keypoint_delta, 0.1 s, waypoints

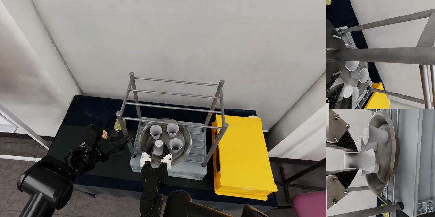R -20 790 348, 7 51 86, -100 0 9, 40. L -149 702 361, 55 47 69, 78 0 -63, 18. Camera 1051, 0 82 58, 100 0 0

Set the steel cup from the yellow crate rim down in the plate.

R498522508461501503540501496 L500500500486498512514498489
